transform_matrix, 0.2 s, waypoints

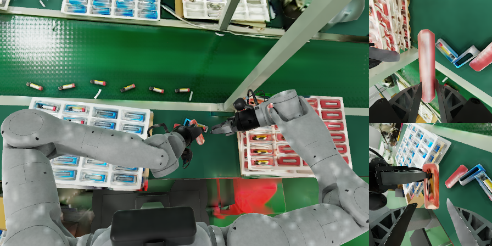R 320 -220 190, -14 79 -60, 47 -48 -75, 52. L 338 -153 169, 50 -52 -70, -11 76 -64, 20. Camera 132 2 971, 26 -14 -95, -4 -99 14
right matrix: 0.872 0.467 -0.145 0.320 0.386 -0.476 0.790 -0.220 0.301 -0.745 -0.595 0.190; gripper: 0.052
left matrix: -0.859 -0.115 0.499 0.338 -0.401 0.757 -0.516 -0.153 -0.318 -0.643 -0.696 0.169; gripper: 0.020

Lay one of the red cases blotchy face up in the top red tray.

right matrix: 0.865 0.476 -0.161 0.319 0.404 -0.468 0.786 -0.216 0.298 -0.744 -0.597 0.190
left matrix: -0.855 -0.122 0.505 0.337 -0.418 0.738 -0.530 -0.150 -0.308 -0.664 -0.682 0.171; gripper: 0.010
